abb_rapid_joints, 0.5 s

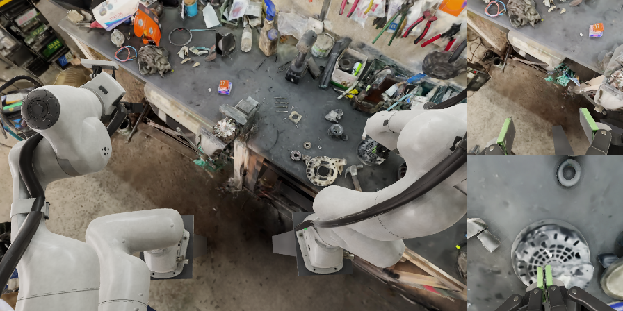R joints -45 5 5 -153 -1 158 -109, 317 -575 53, -1 0 -100, 94 -34 -1, 5. L joints 5 -63 5 -160 0 127 11, 354 354 401, 50 -1 -87, -2 -100 0, 87. Camera -45 32 1088, 33 0 -94, -3 -100 -1
T_ROB_R: MoveAbsJ [-45.2,5.2,4.8,-153.0,-0.9,157.9,-108.8], vmax, fine, tool0;
T_ROB_R: g_MoveTo 4.9;
T_ROB_L: MoveAbsJ [5.0,-62.8,5.1,-160.1,-0.2,127.0,10.9], vmax, fine, tool0;
T_ROB_L: g_MoveTo 87.3;

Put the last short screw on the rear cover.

T_ROB_R: MoveAbsJ [-45.2,8.1,4.2,-152.2,-2.1,160.0,-108.2], vmax, fine, tool0;
T_ROB_R: g_MoveTo 0.4;
T_ROB_L: g_MoveTo 87.4;
